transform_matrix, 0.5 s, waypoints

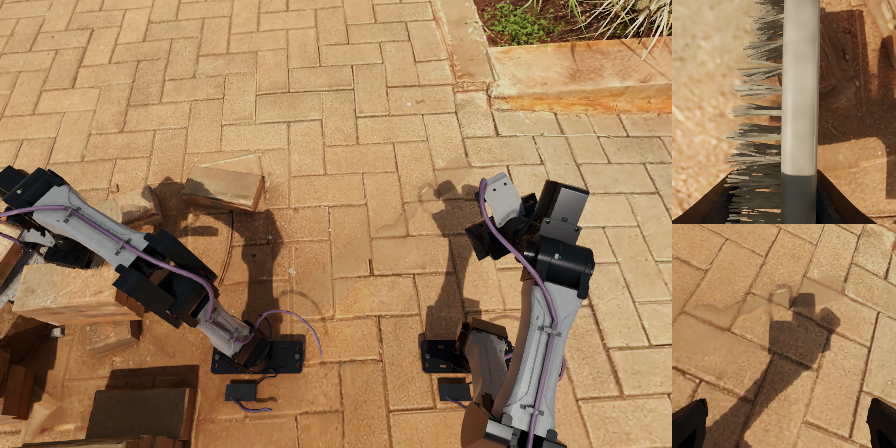R 208 -240 279, 69 13 -71, 40 -89 23, 82. L 156 544 230, -2 27 -96, 99 -11 -5, 33. Camera -170 34 966, 47 2 -88, 0 -100 -2
right matrix: 0.598 0.400 0.694 0.208 0.445 -0.887 0.127 -0.240 0.666 0.233 -0.708 0.279; gripper: 0.082
left matrix: 0.116 0.993 -0.019 0.156 0.957 -0.106 0.270 0.544 0.266 -0.049 -0.963 0.230; gripper: 0.033

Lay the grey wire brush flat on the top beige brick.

right matrix: 0.598 0.400 0.694 0.208 0.445 -0.886 0.128 -0.240 0.667 0.232 -0.708 0.279; gripper: 0.080
left matrix: 0.032 0.999 0.008 0.120 0.928 -0.033 0.370 0.602 0.370 -0.004 -0.929 0.249; gripper: 0.029
